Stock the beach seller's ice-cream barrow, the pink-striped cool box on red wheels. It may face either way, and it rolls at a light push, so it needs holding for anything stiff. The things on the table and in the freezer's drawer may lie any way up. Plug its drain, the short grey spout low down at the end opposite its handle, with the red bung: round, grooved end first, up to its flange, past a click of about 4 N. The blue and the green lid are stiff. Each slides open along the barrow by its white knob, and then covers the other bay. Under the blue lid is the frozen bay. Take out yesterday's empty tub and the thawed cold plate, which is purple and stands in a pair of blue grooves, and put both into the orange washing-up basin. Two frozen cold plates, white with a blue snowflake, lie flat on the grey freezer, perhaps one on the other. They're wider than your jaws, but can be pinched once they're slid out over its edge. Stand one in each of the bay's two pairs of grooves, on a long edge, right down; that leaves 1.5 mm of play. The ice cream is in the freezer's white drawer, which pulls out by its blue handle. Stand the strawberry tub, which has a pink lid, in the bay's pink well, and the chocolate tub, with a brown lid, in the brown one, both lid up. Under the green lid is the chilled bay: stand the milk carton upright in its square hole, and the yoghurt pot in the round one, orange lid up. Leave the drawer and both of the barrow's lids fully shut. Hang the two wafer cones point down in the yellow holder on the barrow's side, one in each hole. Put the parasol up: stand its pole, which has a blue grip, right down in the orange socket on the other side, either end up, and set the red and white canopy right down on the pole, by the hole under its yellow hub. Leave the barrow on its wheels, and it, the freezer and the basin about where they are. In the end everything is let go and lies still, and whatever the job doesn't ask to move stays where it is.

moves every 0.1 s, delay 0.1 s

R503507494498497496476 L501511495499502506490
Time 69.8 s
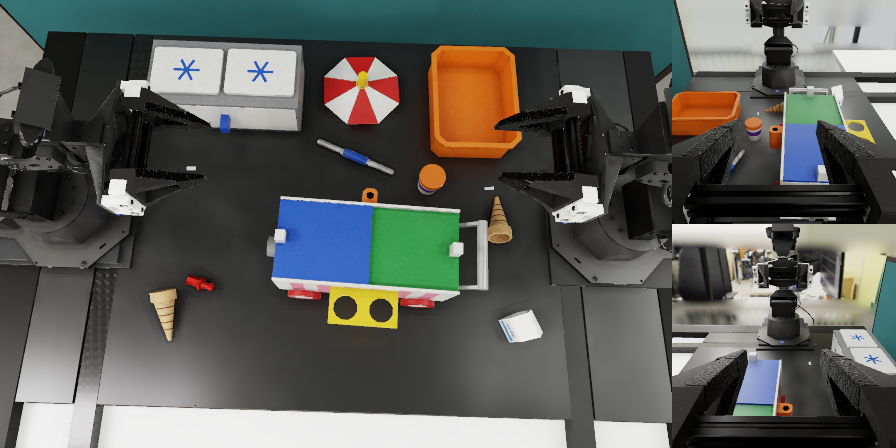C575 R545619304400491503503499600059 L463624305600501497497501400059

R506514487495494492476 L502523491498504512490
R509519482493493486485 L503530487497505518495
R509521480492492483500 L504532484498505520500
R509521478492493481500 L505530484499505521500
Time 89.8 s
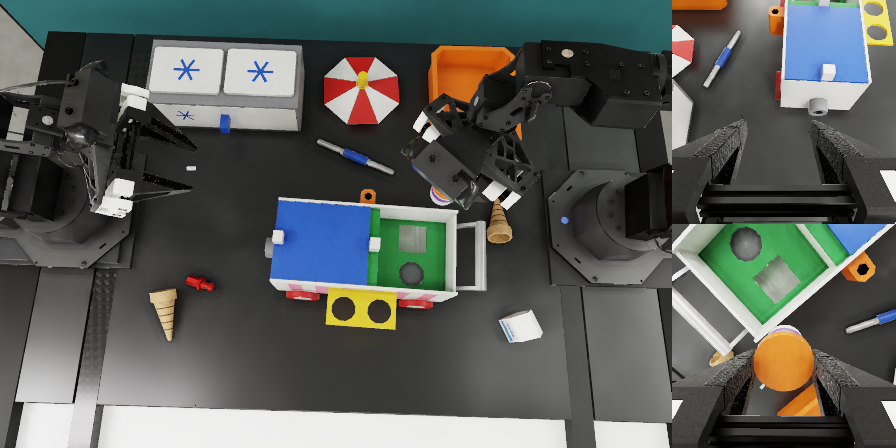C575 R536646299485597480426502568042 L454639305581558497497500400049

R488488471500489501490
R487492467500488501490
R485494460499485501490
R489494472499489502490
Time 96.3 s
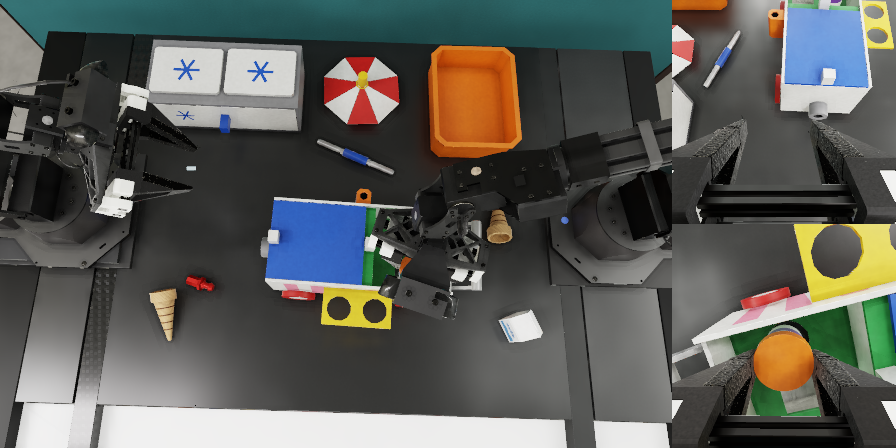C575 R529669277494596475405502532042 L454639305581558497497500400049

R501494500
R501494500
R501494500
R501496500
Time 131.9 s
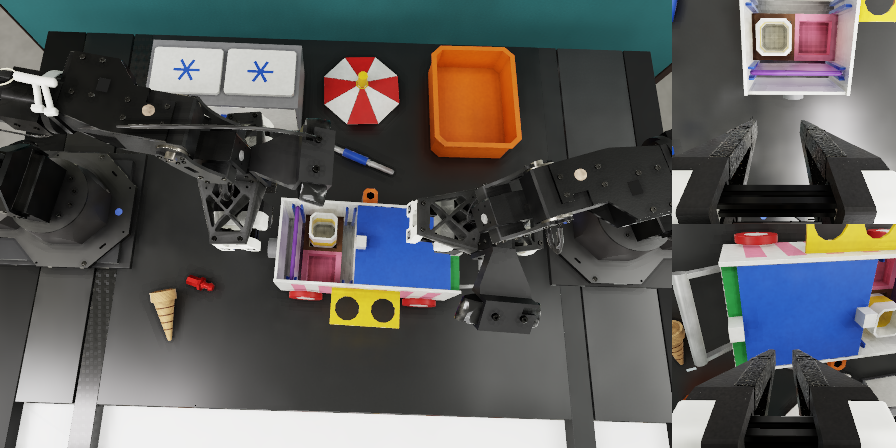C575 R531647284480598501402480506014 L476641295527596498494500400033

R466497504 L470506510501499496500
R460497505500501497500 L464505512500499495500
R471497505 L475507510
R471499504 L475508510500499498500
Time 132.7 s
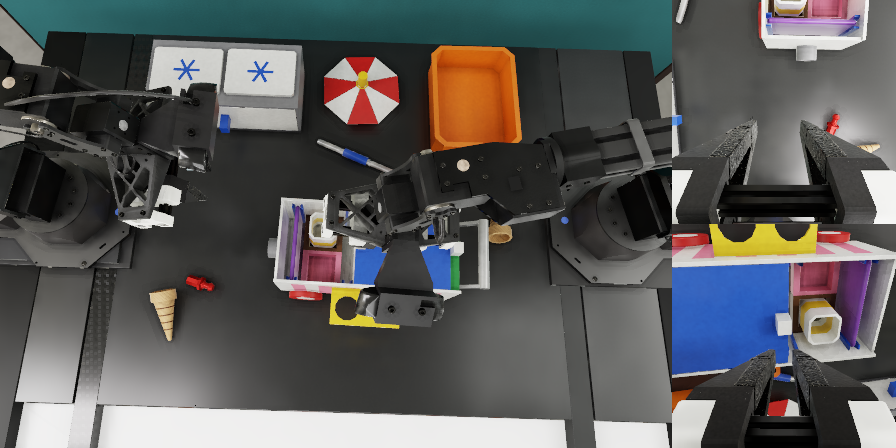C575 R507647285484599501401484506014 L456638300542591497495500400033

R467502504500500499500 L476511508500499499500
R460504505500500498500 L472510510500498497500
R473502506 L482511507
R476504506 L485512506501499500500
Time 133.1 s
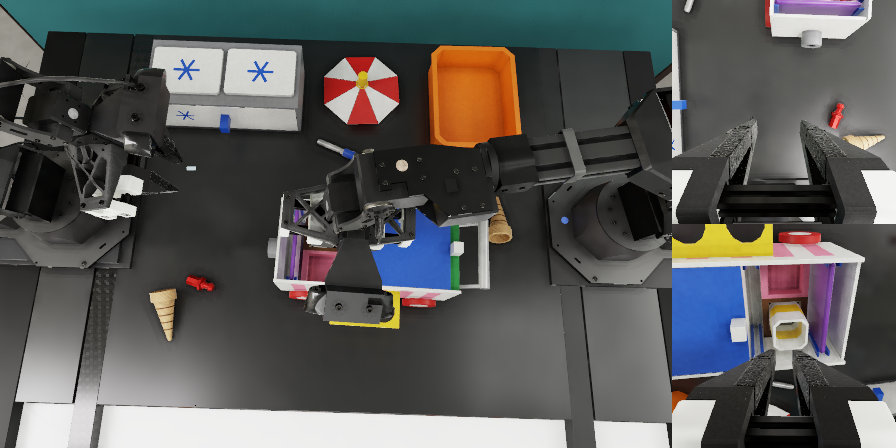C575 R496649286487599501401487506014 L448637303548588498496499400033

R476506504500501499500 L486513505501500501500
R476507504 L486512506
R480505505500501499500 L488512506500499502500
R485501505 L492513504500499503500
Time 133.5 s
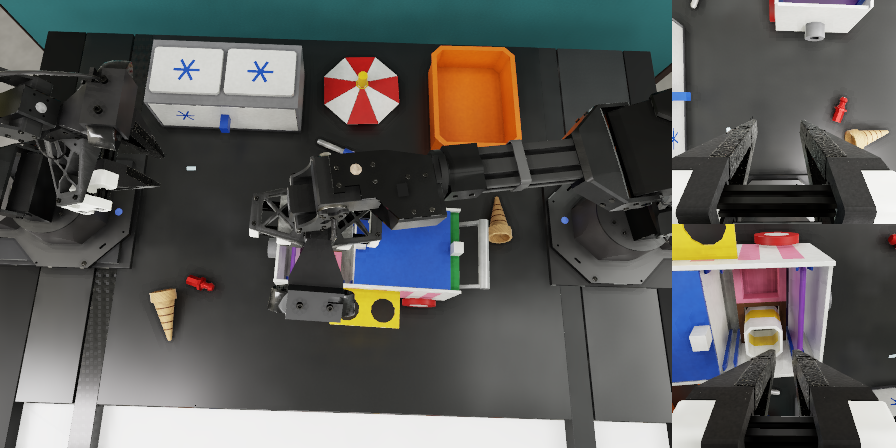C575 R488653287489599501401489506014 L443637304552586498496500400033

R491503504 L493512503500500503500
R494504504499501500500 L494513503500500504500
R497504503 L495513503500499504500
R497503504 L495513502500499505500
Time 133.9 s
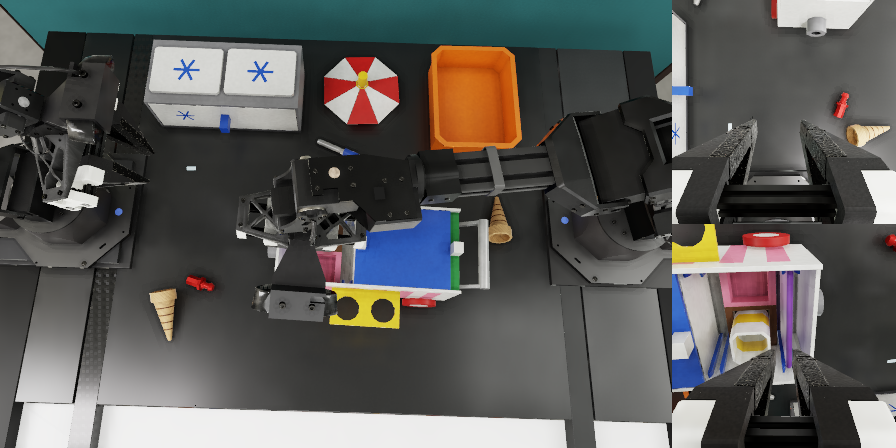C575 R486655287490599501401490506014 L440637305553585498496500400033

R497503504 L496513502500500505500
R498504503 L496513503500500505500
R499505504500500499500 L497513503500499504500
R500503504 L499513502500499505500
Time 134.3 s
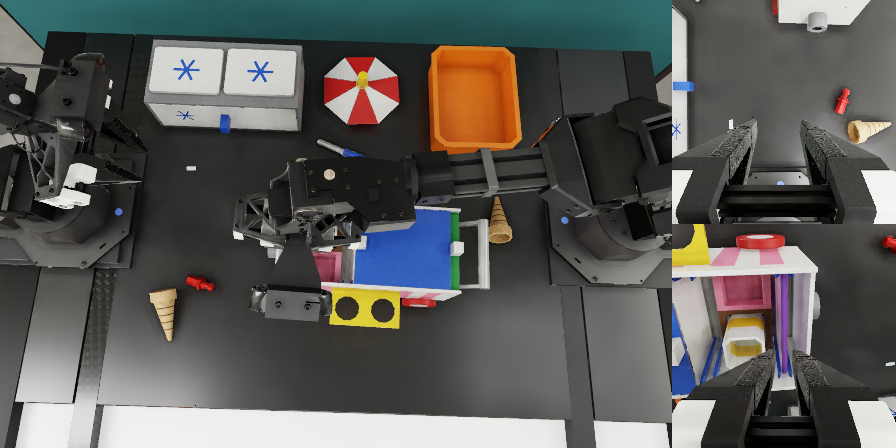C575 R485657287490599501401490506014 L438637306554584497496500400033

R501499504 L500513501501499505500
R500496504 L502512501500499505500
R500494504 L502512500500500505500
R500494504 L502513500500500505500
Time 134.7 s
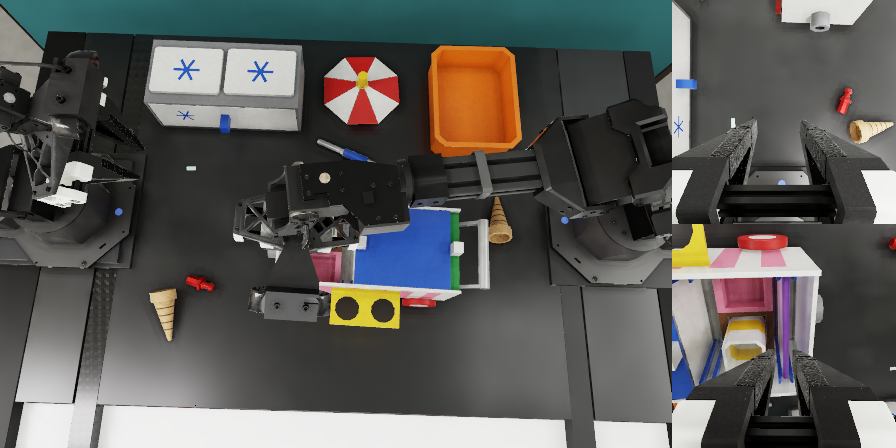C575 R485659287491600501401491506014 L438636306554584498496500400033

R500494504 L502513500500500505500
R500494503 L502510500500500504500
R500495502 L502506500
R500495501 L501503500
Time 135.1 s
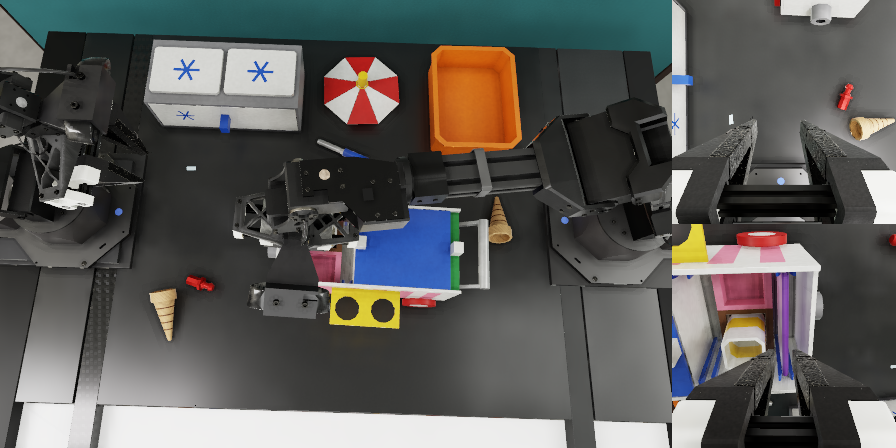C575 R485658288491600501401491506014 L438639306550586498496500400033

R500496500
R501496499
R501497499
R500497500
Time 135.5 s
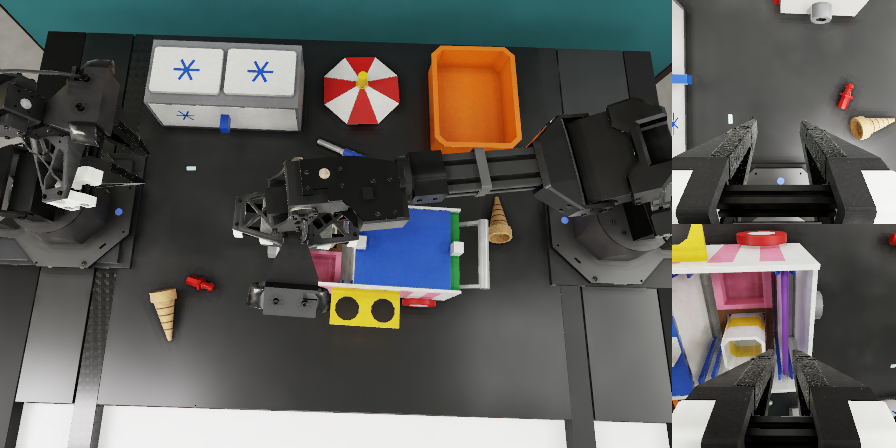C575 R485658288491600501401491506014 L438640306550586498496500400033

R501498500
hold
hold
hold
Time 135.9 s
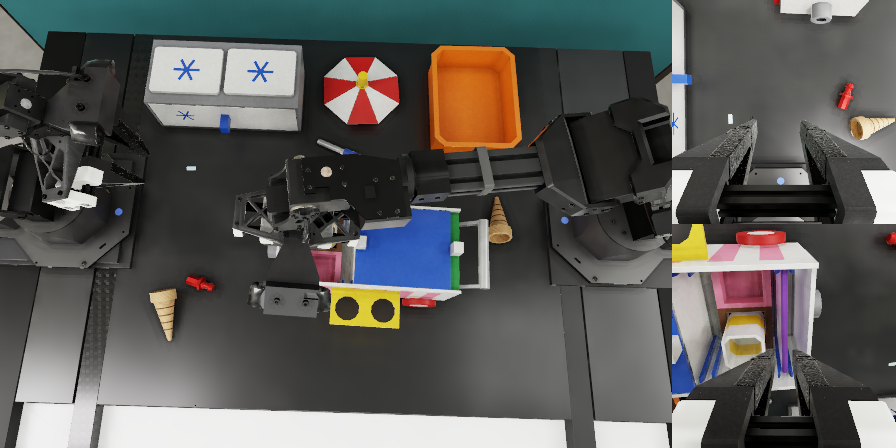C575 R486657288490600501401490506014 L438640306550586498496500400033

hold
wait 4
R499511500
R498519499
R498517500
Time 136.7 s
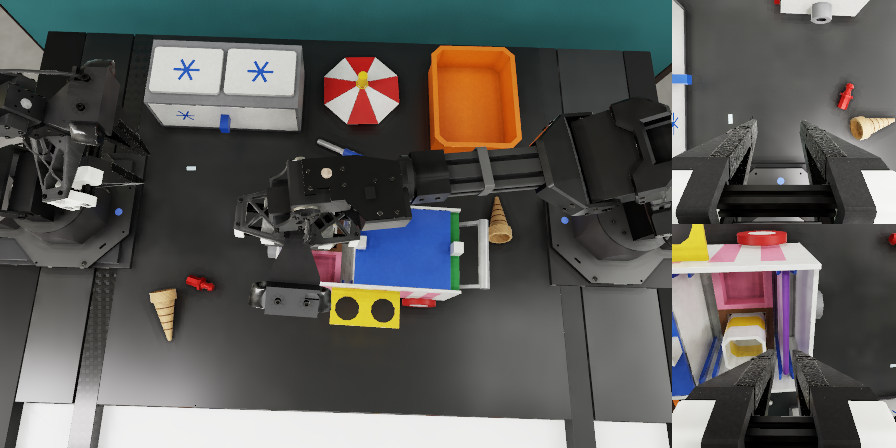C575 R485660288490600501401490506014 L438640306550586498496500400033

R498516500
R498516500
R498517500
R498516500
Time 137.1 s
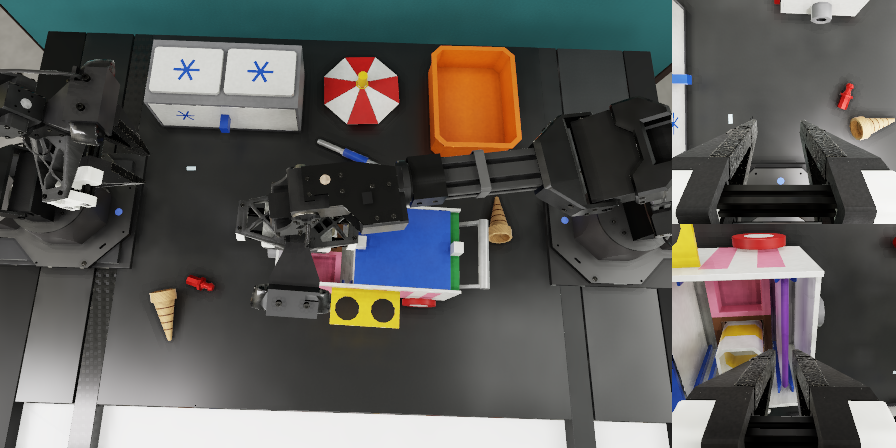C575 R485664288489599501401489506014 L438640306550586498496500400033

R498515500
R499513500
R499515500
R499517500
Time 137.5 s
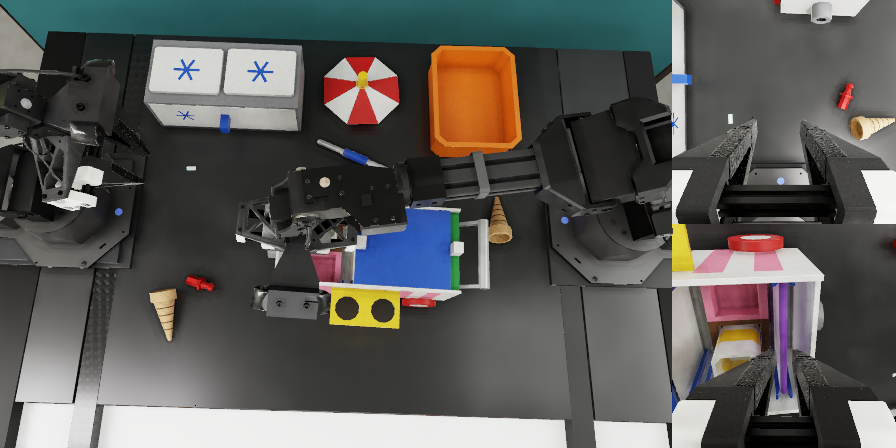C575 R485665288488599500401488506014 L438640306550586498496500400033

R499519500
R500518500
R500516501
R500514500
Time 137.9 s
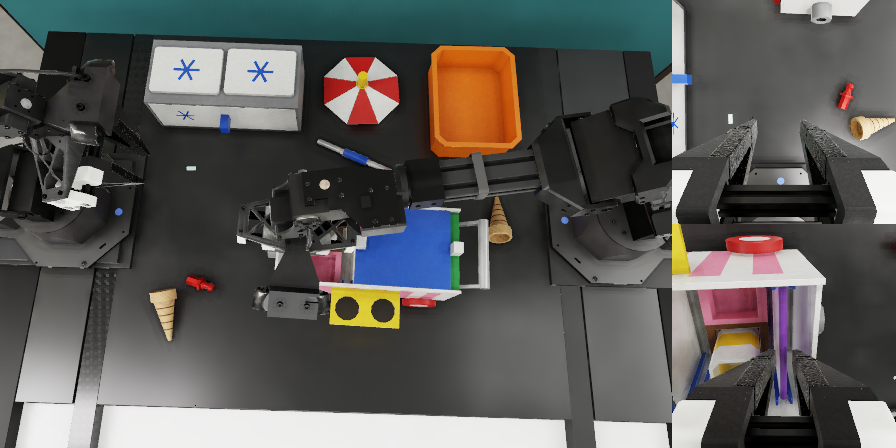C575 R484667288488599500401488506014 L438640306550587498496500400033

R500513500
R500512501
R500512501
R500509500
R500505500
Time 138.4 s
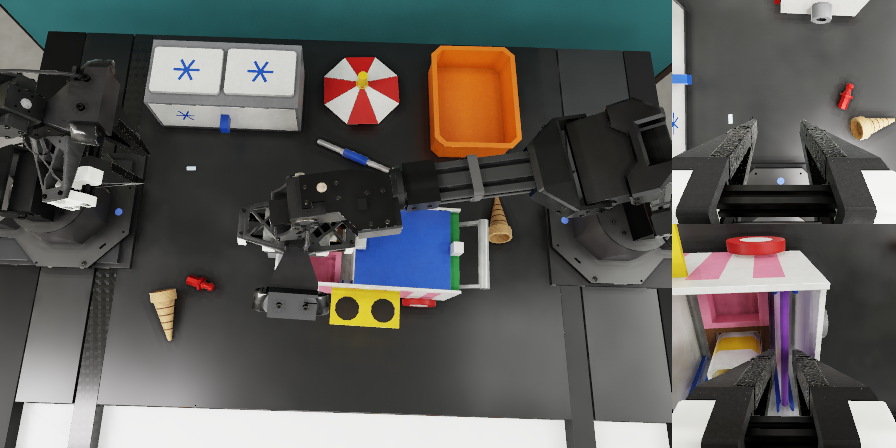C575 R484669288490599501401490506014 L438640306550587498496500400033

R500502500
hold
hold
R500501500500500500486
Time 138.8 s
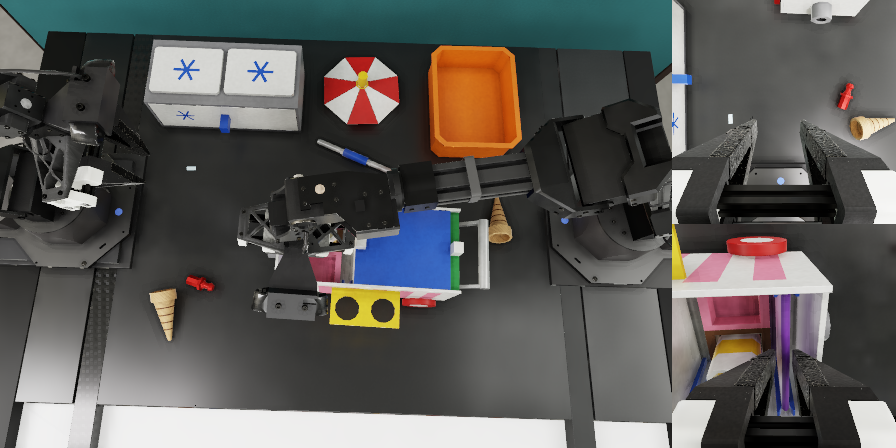C575 R485670288490600501401490506014 L438640306550587498496500400033

R500500501500500501486
hold
hold
hold
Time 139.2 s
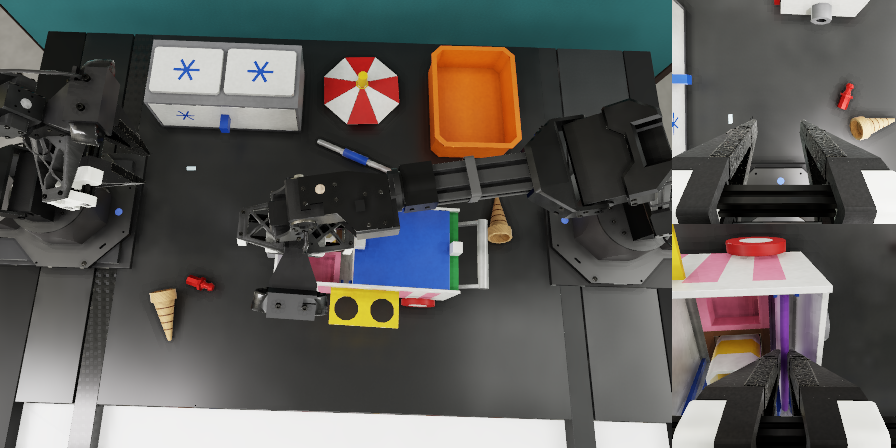C575 R484670288489599501401489506006 L438640306550587498496500400033

hold
hold
hold
hold
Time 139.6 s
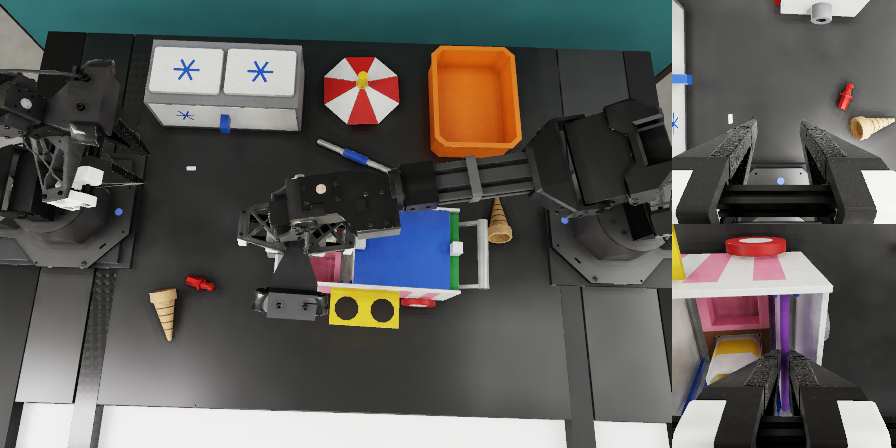C575 R484670288489599501401489506006 L438640306550587498496500400033

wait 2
R498498500
R497496500
R497483500
R497470499
R497455499
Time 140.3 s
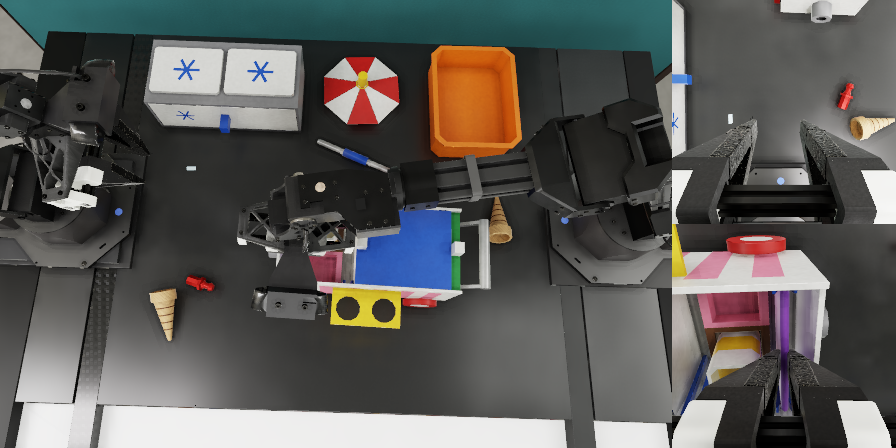C575 R485664288491600501401491506006 L438640306550587498496500400033

R497448499
R498444499
R499446499
R506457506500500500496
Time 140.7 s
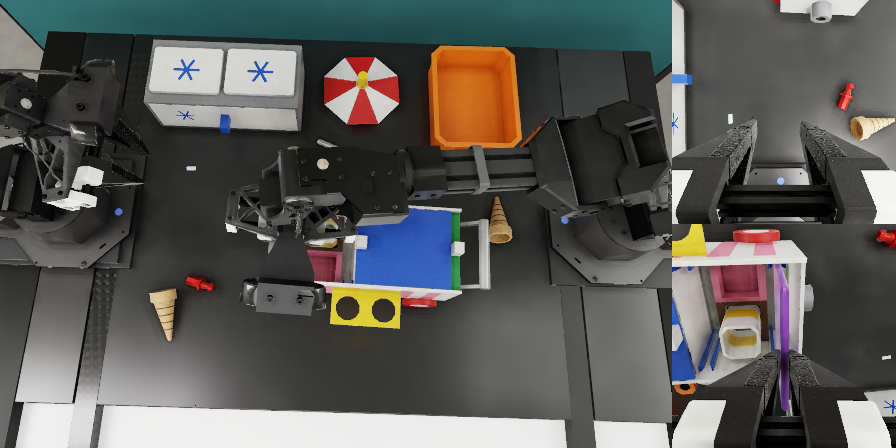C575 R484648288490600501401490507006 L438640306550587498496500400033

R513467512500499498496
R521479521500499496496
R526482527499500495496
R529483528499500495496
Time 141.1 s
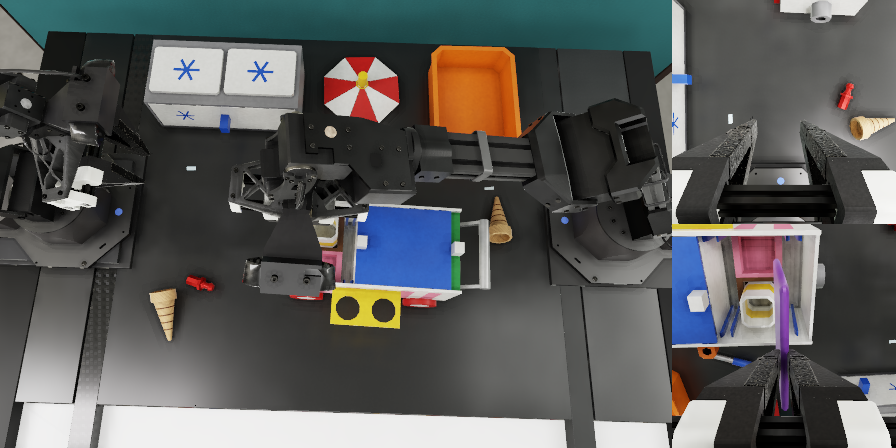C575 R492642296498600501400498506006 L438640306550587498496500400033

R530486527499499494496
R531490526500498492496
R532492526500498491496
R522492517500499494496
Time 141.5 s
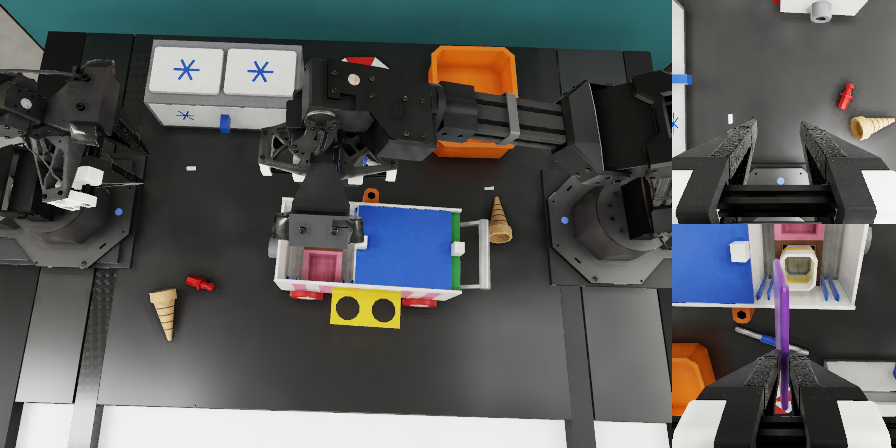C575 R501641305509600500401509505006 L438640306550587498496500400033

R521493518500499495496
R525495521500499494496
R530496525500498492496
R521495519500500495496
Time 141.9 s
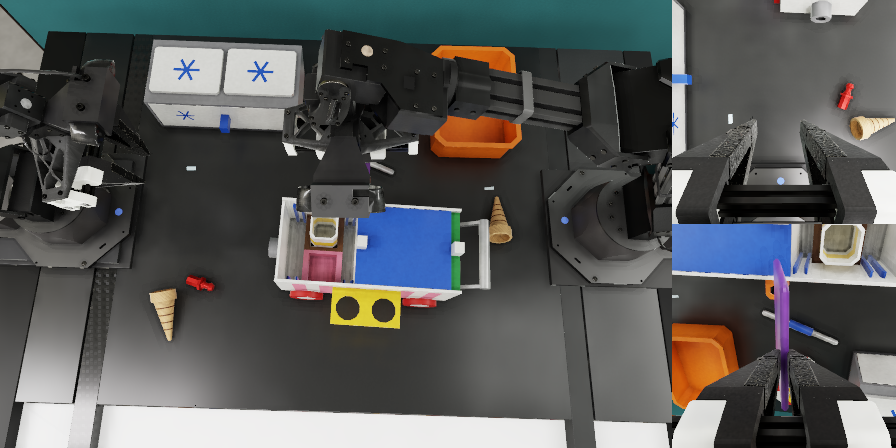C575 R510641312518598500402518505006 L438640306550587498496500400033

R521496519500500495496
R525498520500498494496
R529499525500498492496
R521497519500499495496
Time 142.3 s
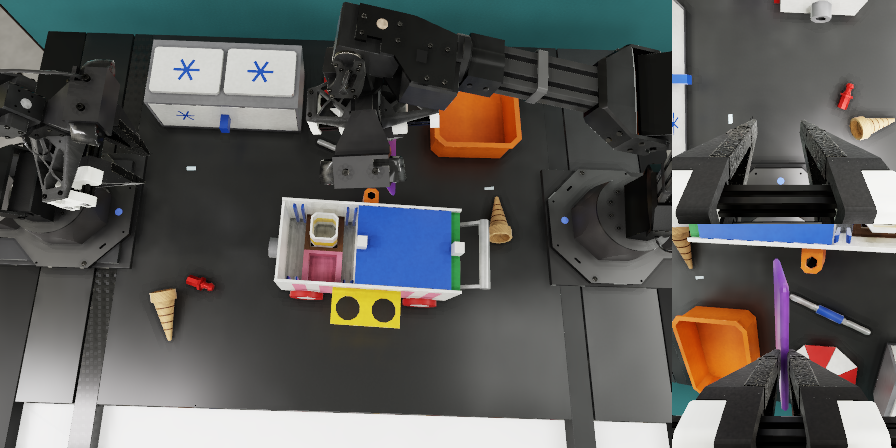C575 R519642322527596500404527505006 L438640306550587498496500400033

R521498519500499495496
R524500521500498493496
R529501525500498492496
R521500519500500494496
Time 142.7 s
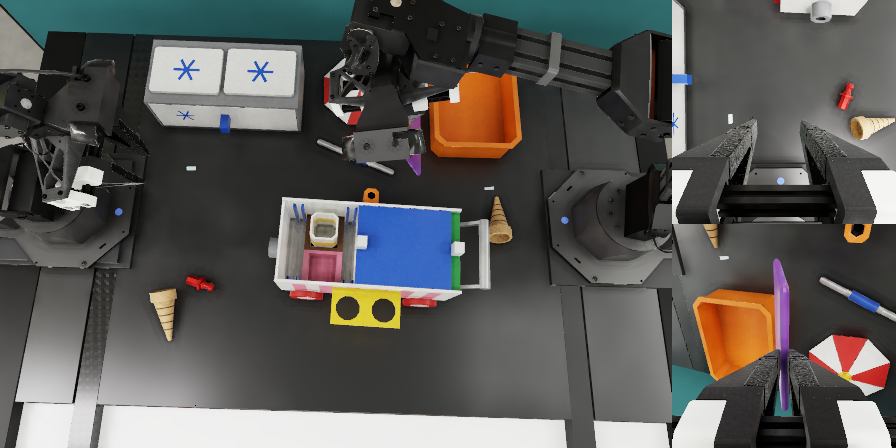C575 R527643330535594499407535504006 L438640306550587498496500400033

R521501519500500494496
R524503521500498493496
R529504525500498491496
R521502519500500494496
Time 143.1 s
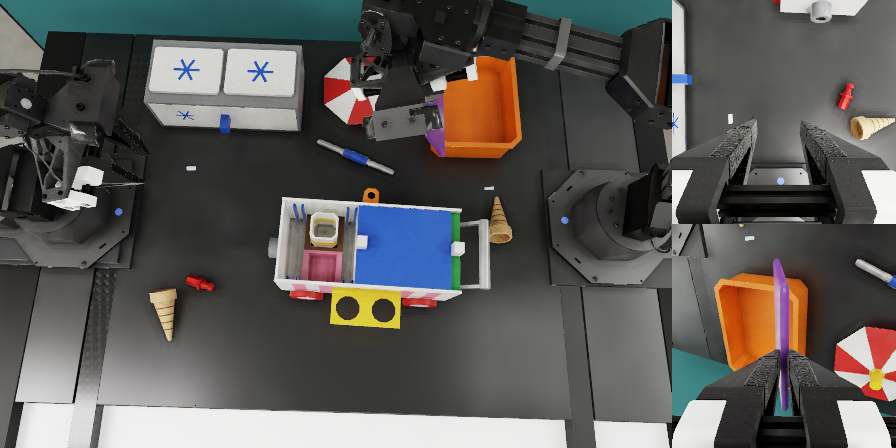C575 R534645336543590499410543503006 L438640306550587498496500400033

R520502519500500494496
R523504521500498492496
R528507525500498489496
R520504519500499493496
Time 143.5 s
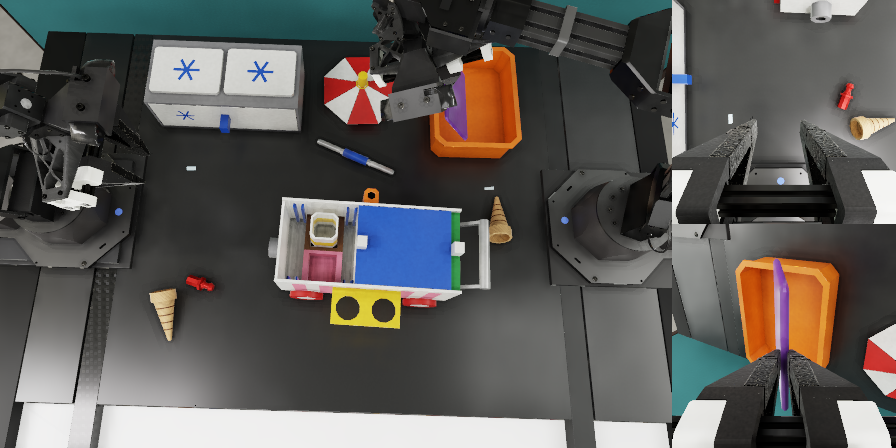C575 R544648345552585499415552503006 L438640306550587498496500400033

R520506518500499493496
R522509520500498493496
R521510520500498493496
R520513520500499495496
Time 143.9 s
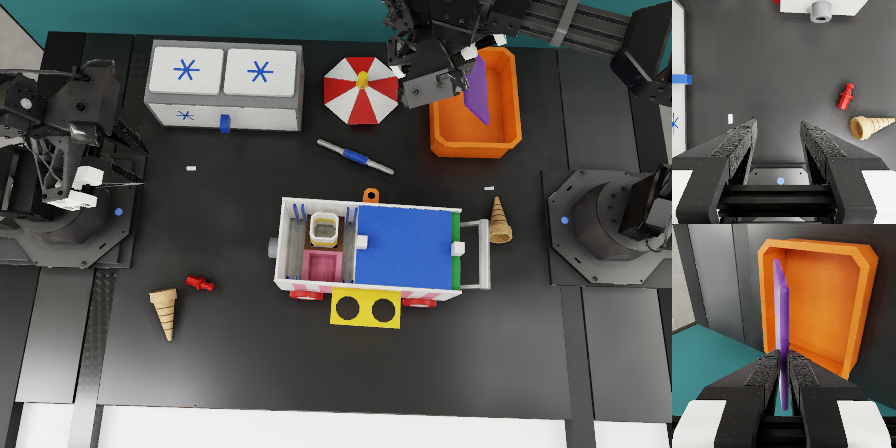C575 R551652352559581498419559502006 L438640306550587498496500400033

R516515516500499496496
R512515513
R510513511
R507509508500499498496
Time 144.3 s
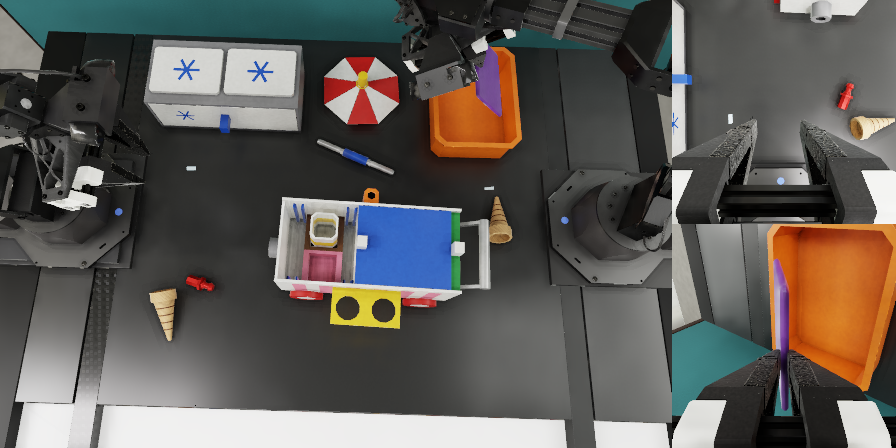C575 R556657357561579498421561502006 L438640306550587498496500400033

R503508504
R500509501
R499510500
R498511500
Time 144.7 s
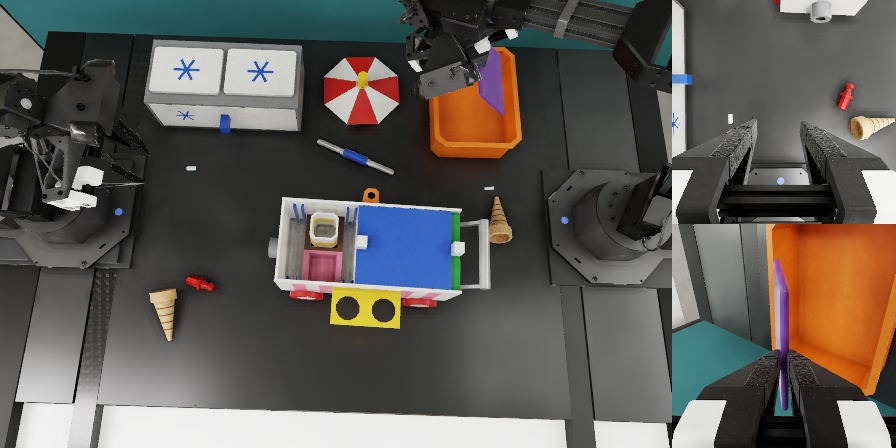C575 R557659357561580499421561502006 L438640306550587498496500400033

R498511500
R499512499
R499511499
R498508499
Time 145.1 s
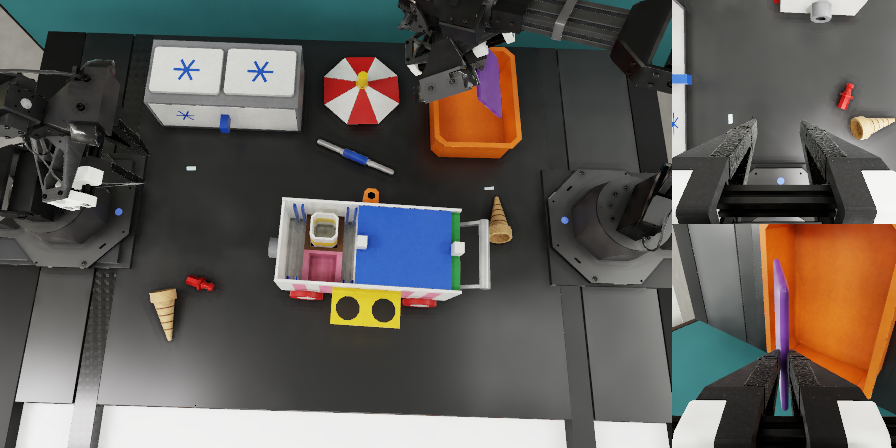C575 R557661357561580499420561502006 L438640306550587498496500400033

R499506499
R498504499
R499504499
R499504499
R499503499
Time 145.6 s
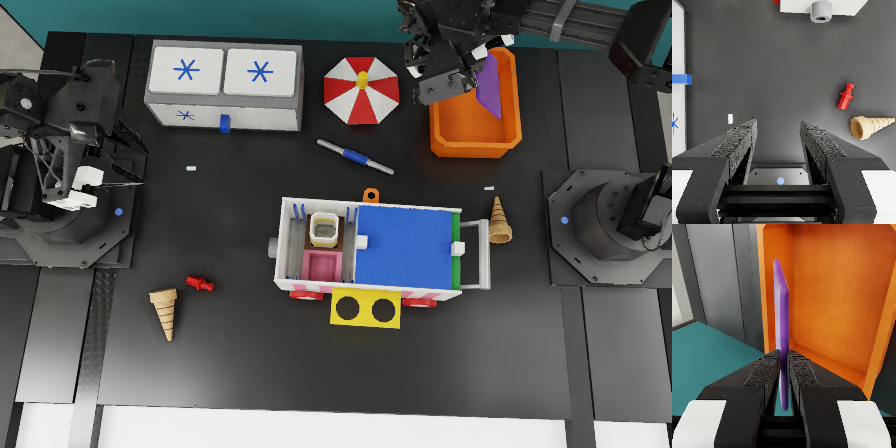C575 R557662357561579499421561502006 L438640306550587498496500400033

R499502499
hold
hold
hold
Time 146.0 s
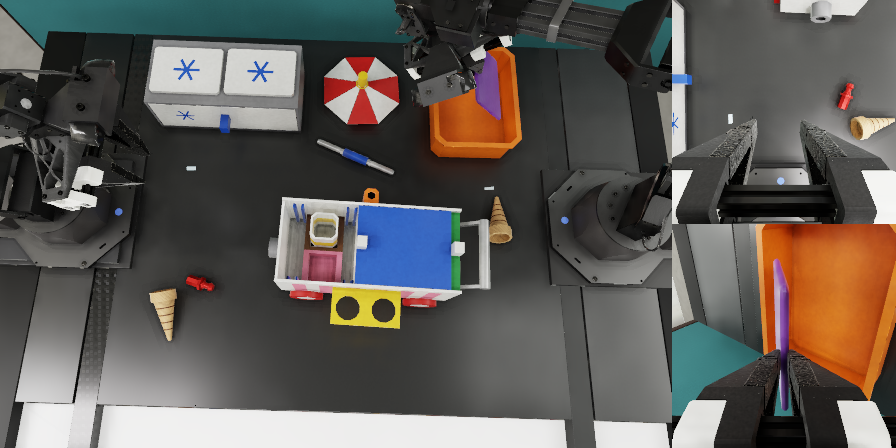C575 R557663357562579499421562501006 L438640306550587498496500400033

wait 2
R499512499
R499523499
R500525499501499499496
R501523499
R501520499
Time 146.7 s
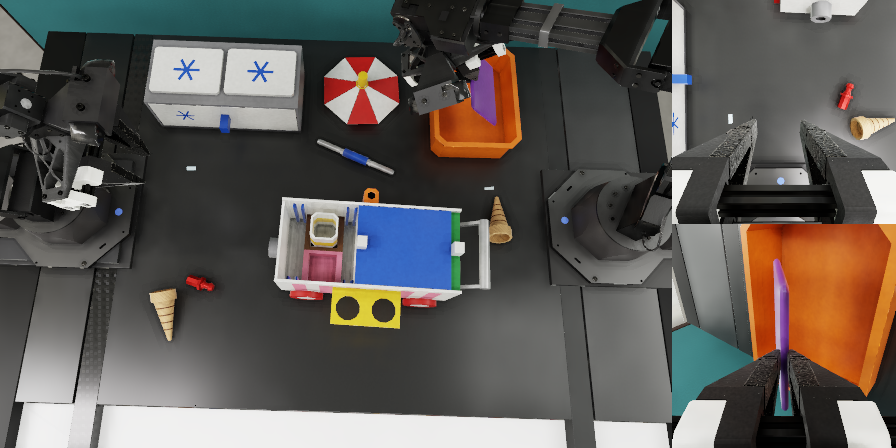C575 R557670357562578500422562502006 L438640306550587498496500400033

R500518499
R501515499
R501513499
R501511499
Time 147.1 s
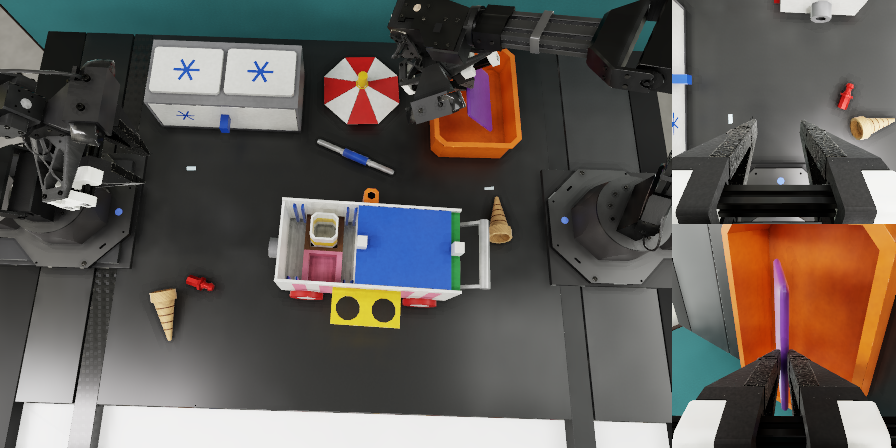C575 R557675357562578500422562502006 L438640306550587498496500400033

R500510499
R500510499
R499510500
R500508500
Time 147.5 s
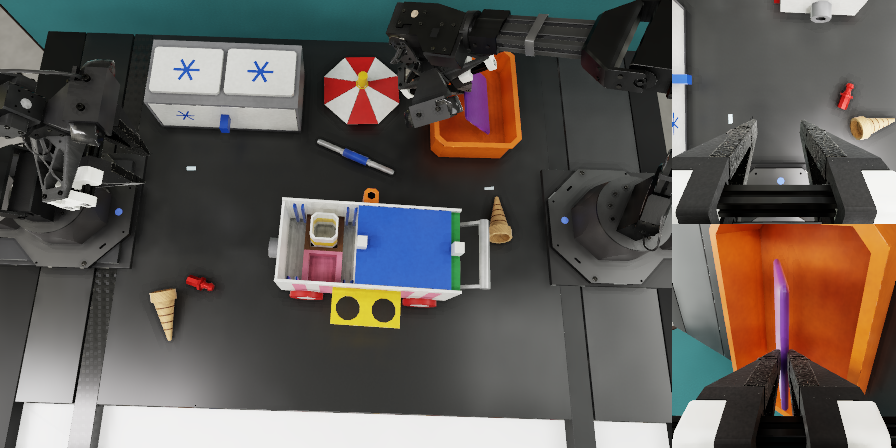C575 R557677358562578500422562502006 L438640306550587498496500400033

R500505499
R500503499
R501502499
R501502499
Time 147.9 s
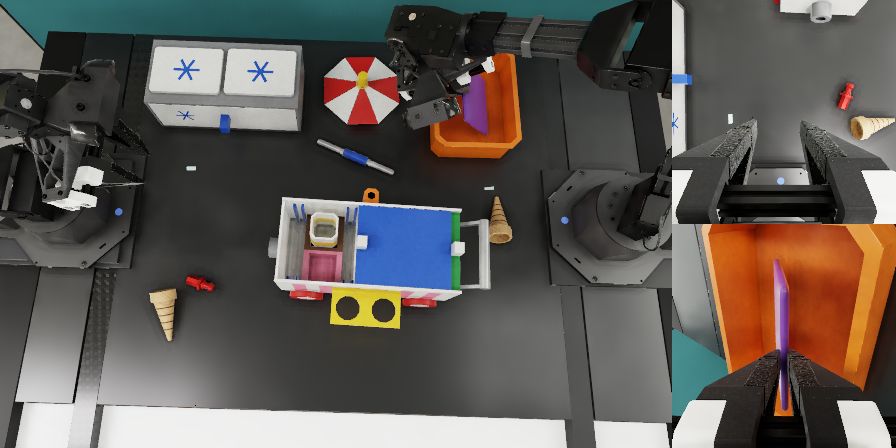C575 R557679358562578500422562502006 L438640306550587498496500400033

R501502499
R501501499
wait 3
R500500500500500501516
R500500500500500501516
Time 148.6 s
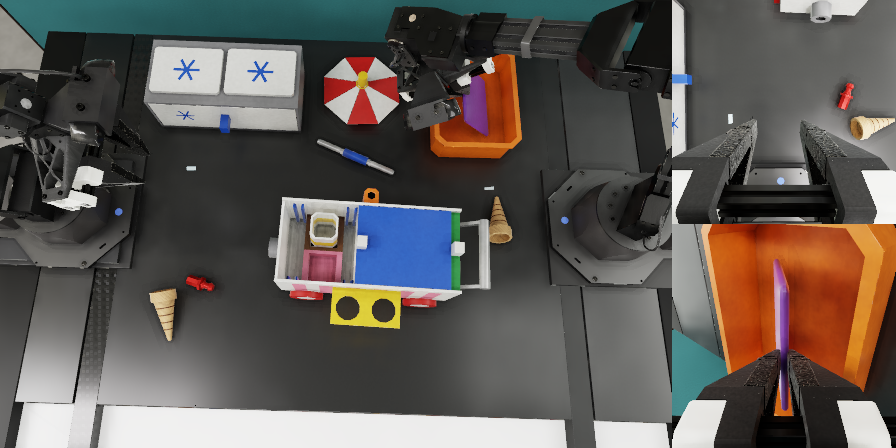C575 R557679357563578500422563501008 L438640306550587498496500400033

R500500500500500501512
hold
hold
hold
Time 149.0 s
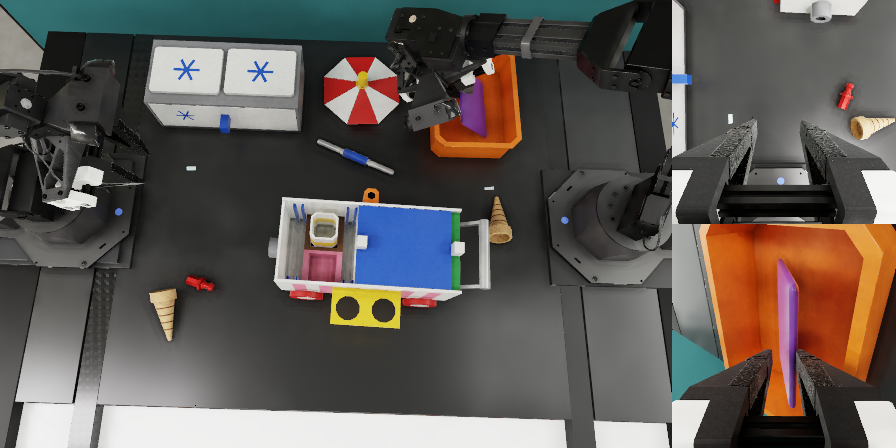C575 R557679357562579500421562501020 L438640306550587498496500400033

hold
R500498501
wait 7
R491489500
R483477499
R469469488500500502500
R459468477499499503500
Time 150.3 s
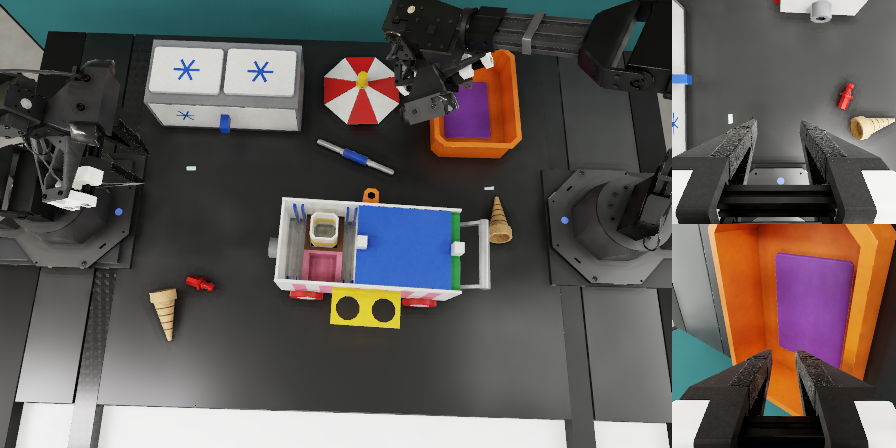C575 R551671356561580500420561503020 L438640306550587498496500400033

R458475469499499506500
R463484467499499507500
R467489469499500508500
R476492478499499506500
